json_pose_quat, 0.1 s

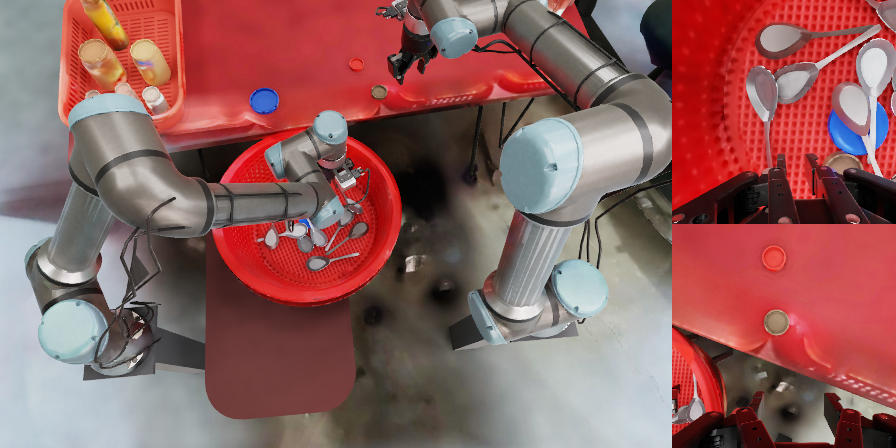R 572 -248 165, 0 -1 -100, 42 -91 1, 58. L 394 -32 -67, 0 2 -100, -44 90 1, 22. Camera -151 -7 1116, 34 -2 -94, -9 -100 -1
{"right": {"position": [0.572, -0.248, 0.165], "rotation": [0.004, 0.976, 0.218, -0.003], "gripper": 0.058}, "left": {"position": [0.394, -0.032, -0.067], "rotation": [0.002, -0.223, 0.975, 0.008], "gripper": 0.022}}

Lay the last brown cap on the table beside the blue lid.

{"right": {"position": [0.573, -0.249, 0.165], "gripper": 0.059}, "left": {"position": [0.408, 0.017, -0.070], "rotation": [0.012, -0.155, 0.988, 0.016], "gripper": 0.021}}
